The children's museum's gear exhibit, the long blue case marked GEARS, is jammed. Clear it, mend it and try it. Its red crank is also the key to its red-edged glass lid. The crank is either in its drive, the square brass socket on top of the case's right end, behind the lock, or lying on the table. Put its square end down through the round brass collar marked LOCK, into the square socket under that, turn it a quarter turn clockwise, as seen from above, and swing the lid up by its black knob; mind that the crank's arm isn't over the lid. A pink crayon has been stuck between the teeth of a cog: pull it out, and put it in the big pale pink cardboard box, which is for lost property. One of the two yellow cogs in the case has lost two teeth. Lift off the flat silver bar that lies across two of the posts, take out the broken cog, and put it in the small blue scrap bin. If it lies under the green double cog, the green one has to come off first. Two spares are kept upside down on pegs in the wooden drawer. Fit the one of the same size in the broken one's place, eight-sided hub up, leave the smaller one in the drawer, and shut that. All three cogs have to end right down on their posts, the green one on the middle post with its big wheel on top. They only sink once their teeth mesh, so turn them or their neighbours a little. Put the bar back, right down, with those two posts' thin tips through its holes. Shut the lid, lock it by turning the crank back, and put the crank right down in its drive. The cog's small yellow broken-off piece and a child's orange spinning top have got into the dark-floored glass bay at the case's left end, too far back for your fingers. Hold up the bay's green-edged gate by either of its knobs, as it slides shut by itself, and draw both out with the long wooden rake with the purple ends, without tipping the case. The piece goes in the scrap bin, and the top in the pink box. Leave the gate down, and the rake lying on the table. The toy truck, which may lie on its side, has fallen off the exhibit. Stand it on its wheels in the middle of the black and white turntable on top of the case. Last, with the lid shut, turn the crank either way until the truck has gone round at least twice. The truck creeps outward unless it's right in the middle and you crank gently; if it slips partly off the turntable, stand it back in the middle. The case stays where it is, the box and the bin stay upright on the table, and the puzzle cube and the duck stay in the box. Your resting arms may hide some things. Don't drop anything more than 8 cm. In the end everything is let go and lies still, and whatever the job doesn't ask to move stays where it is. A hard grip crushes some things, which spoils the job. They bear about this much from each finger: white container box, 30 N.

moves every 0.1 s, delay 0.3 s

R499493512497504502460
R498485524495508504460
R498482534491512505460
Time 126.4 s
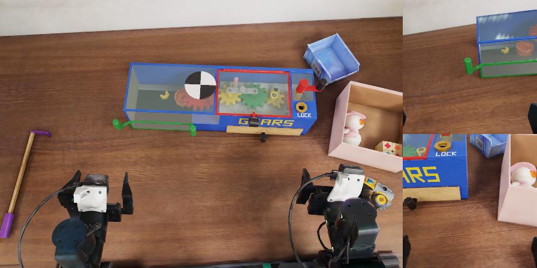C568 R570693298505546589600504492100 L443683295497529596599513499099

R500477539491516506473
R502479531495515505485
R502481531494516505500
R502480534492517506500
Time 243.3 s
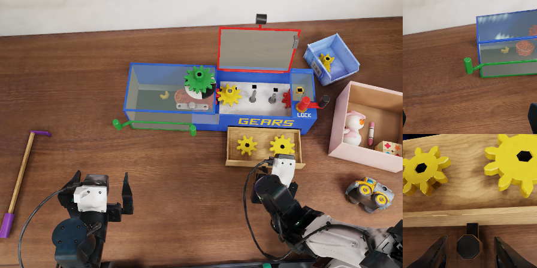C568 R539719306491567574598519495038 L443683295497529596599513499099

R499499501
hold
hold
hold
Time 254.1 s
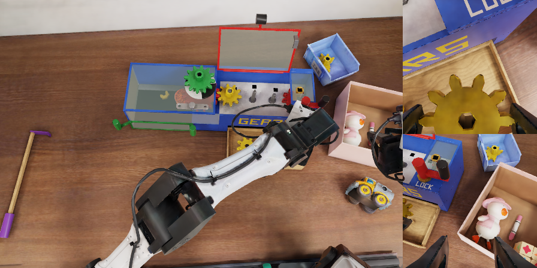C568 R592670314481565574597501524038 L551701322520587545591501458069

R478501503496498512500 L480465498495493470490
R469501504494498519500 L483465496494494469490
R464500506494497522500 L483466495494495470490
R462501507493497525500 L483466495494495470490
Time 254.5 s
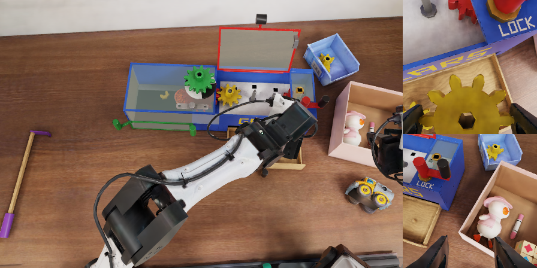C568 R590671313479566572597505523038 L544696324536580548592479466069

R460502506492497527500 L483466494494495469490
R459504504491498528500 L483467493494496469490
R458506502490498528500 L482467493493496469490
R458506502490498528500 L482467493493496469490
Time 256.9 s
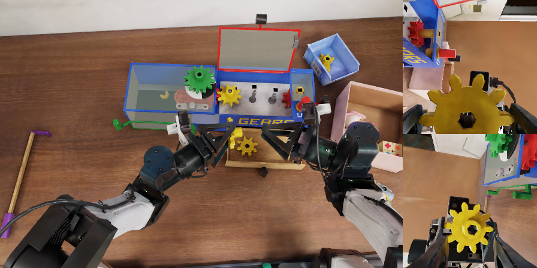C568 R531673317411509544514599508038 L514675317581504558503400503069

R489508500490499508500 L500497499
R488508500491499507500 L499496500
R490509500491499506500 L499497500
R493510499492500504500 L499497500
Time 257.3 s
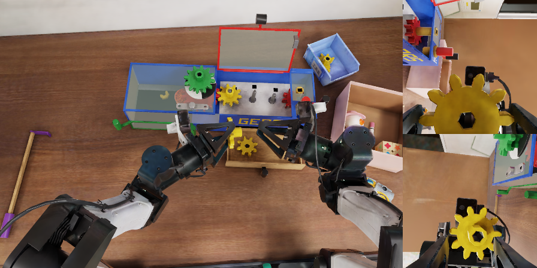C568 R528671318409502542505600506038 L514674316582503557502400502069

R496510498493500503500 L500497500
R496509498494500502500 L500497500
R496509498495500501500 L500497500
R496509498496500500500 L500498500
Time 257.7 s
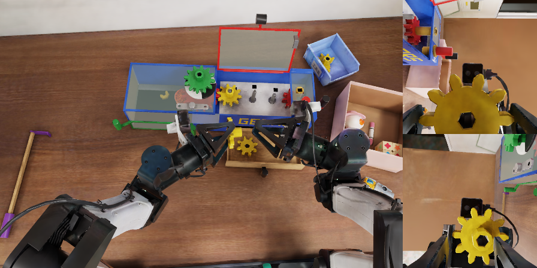C568 R527671319409499541500600503038 L514674316582503557501400502069

R498507498
R499504499
R499503500
R499502500
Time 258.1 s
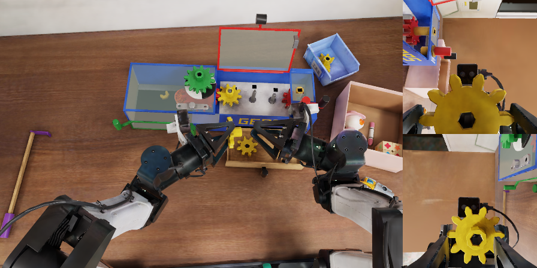C568 R526673318409500541500600499038 L514674316582502557501400502069

hold
hold
hold
hold
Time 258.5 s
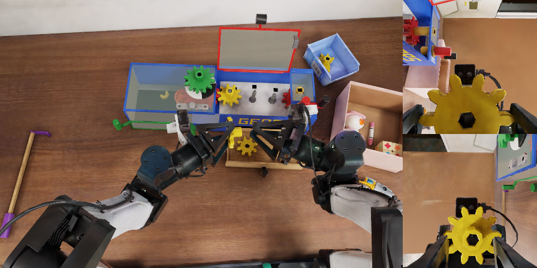C568 R526674318409501541500600498038 L514674316582502557501400502069

R498500500504500500500
R497500499507500501500
R495501500510500501500
R494502500509500501500
R492502500508500501500
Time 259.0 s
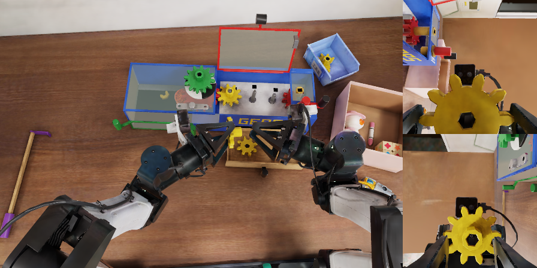C568 R525673318409498541499600503038 L514674316582502557501400502069

R491501500508501500500
R489496502506501500500
R487490504506502500500
R490492504504502500500
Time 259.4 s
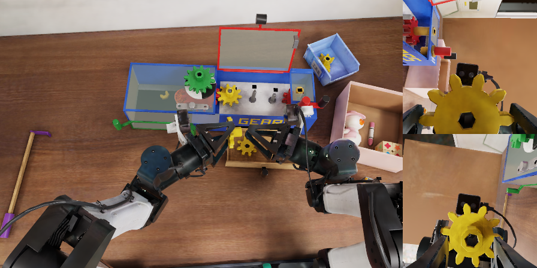C568 R522674317408493539498599514038 L514674316582502557501400502069

R493493505503502500500
R495493504503502501500
R495494503502502501500
R496495503
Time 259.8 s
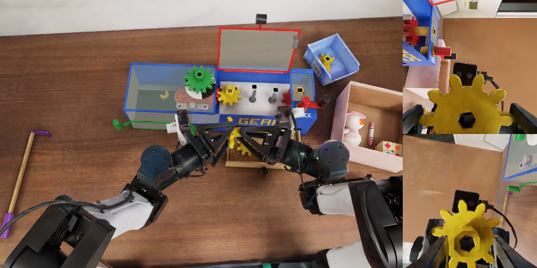C568 R518675317408494539499599513038 L514674316582502557501400502069

R498495503
R499496503
R500496503
R500496502
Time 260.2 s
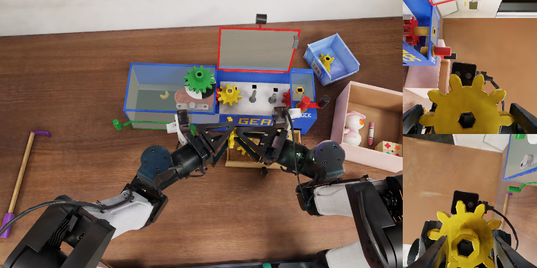C568 R516675317408494540499599513038 L514673316582502557501400502069

R500496502
R500496502
R500496502
R500497501
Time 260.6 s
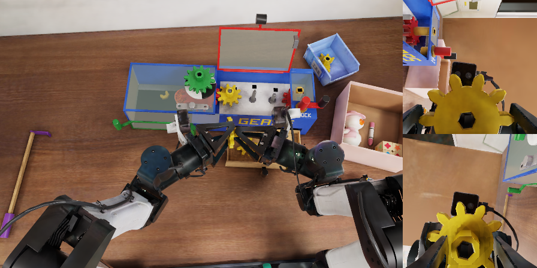C568 R516675317409494540499599513038 L514673316582502557501400502069

R500497501
R500498501
R500498501
R500498501
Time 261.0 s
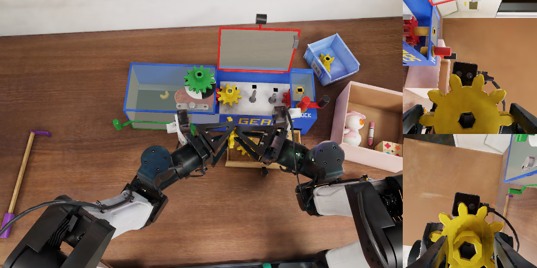C568 R516674317409493541499599514038 L514673316582502557501400502069

R500498501
R500498501
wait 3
R500500500500500500470
R500500500500500500470
R500500500500500500487
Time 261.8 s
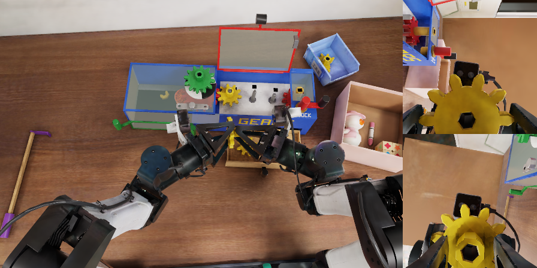C568 R516674317409493540498599515038 L514673316582502557501400502069

R500500500500500500490
R500500500500500500490
R500500500500500500490
hold
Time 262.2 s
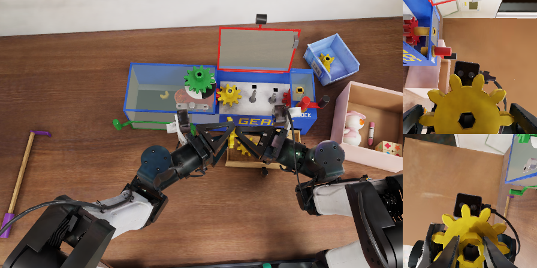C568 R516674317409493540498599515020 L514674316582502557501400502069

hold
hold
hold
L500500500500500500517
L500500500500500500517
L500500500500500500512
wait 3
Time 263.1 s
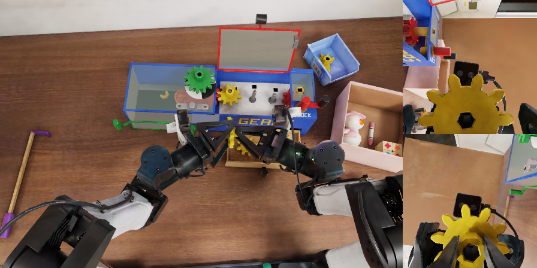C568 R516674317409493540498599515020 L514673316582502557501400501084

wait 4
R508506498497499500490 L492493498501500499500
R516511496494499501490 L484486495503501498500
R522512496494498501490 L474491496
R525515496492498500490 L469500496499501500500
R521505499495500497490 L468507494499502506500
R518493503499501494490 L470509491500503511500
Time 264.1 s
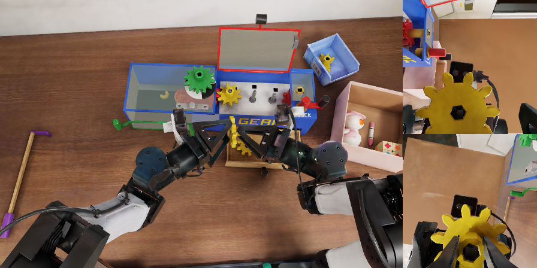C568 R520674318409492542498599516020 L510669316582498558499400498085

R514487509501505489490 L472497491506504516500
R511483515504509485490 L474486492511504519500
R509487517504511482490 L474483492514504521500
R510489520505512480490 L474480494517505522500
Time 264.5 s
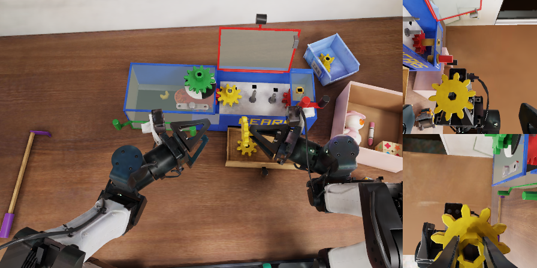C568 R525678320410501544502600502020 L499671315580506559506400502085

R511492522504513479490 L473484494516504524500
R510494523502512479490 L472486494516504525500
R511498524500513478490 L471486496516503526500
R513501525498513478490 L469486498517503527500
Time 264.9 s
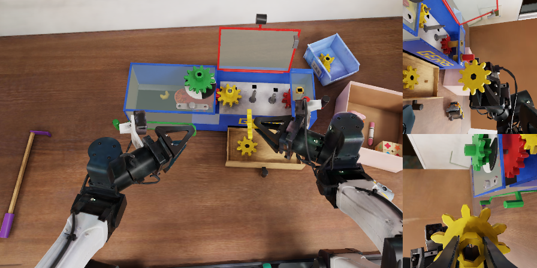C568 R529677325418524552522597490020 L488671311577526558532405500085

R514502525497513478490 L469488499516503528500
R514503526495514479490 L467489500515503528500
R514506525494514479490 L466490500514502528500
R515506524493514479490 L466490500514502529500
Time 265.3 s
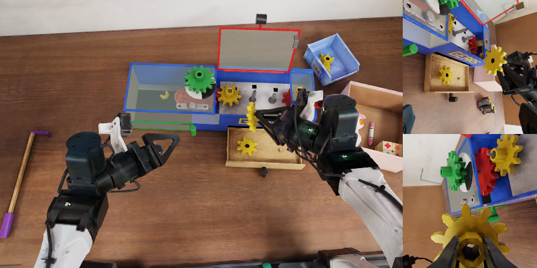C568 R531679330432545557541589478020 L478671307569542559555417494085

R516504524493515480490 L466491499513502529500
R516503524492516481490 L465492499512502529500
R516503523492517481490 L463493499511501529500
R516504523492517481490 L463493499510501529500
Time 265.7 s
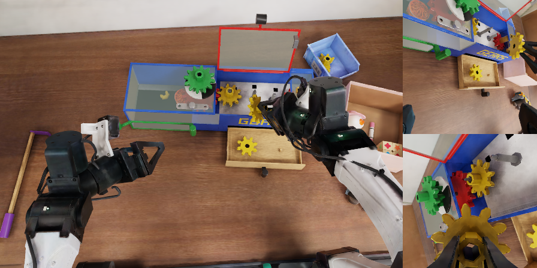C568 R534681336451565558555575464020 L468670304557555561575435487085

R517504523492517481490 L463493498509501529500
R518504522492517481490 L463494497509501530500
R518503522493517480490 L462496496507501529500
R517503522493517480490 L462497495506501529500
